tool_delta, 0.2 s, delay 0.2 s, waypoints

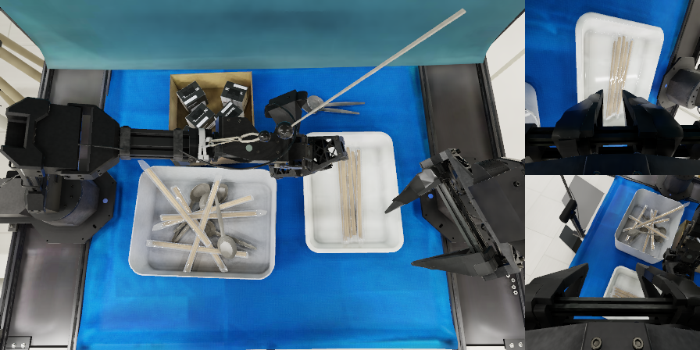R 192 459 44, -68 69 -27, -38 -1 93, 70. L 117 697 217, 48 86 17, 86 -50 13, 26. Camera 832, -1 96 26, 100 1 0

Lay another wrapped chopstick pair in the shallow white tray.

R500501500500499499500 L489336394549514458505
